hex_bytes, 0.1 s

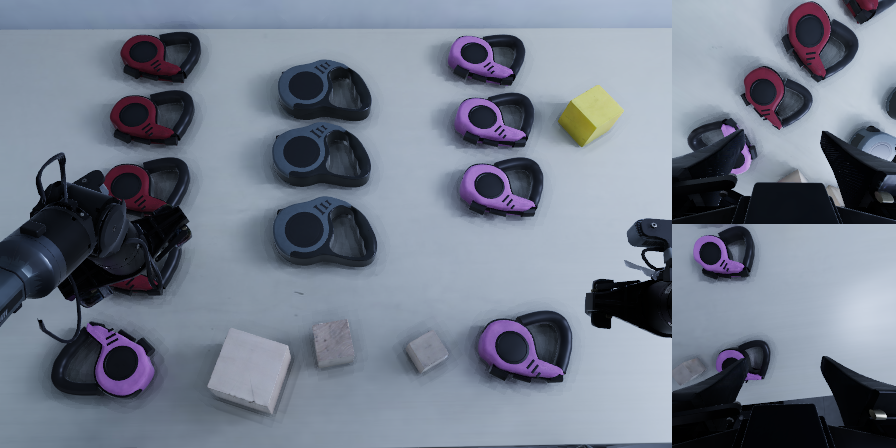R 377 721 207, 1 97 25, 100 1 -9, 98. L -240 748 271, -4 99 15, 79 -6 60, 99. Camera 851, 2 92 40, 100 -2 0

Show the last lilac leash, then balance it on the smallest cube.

80080080080080080000075E7187FC8468176C1002
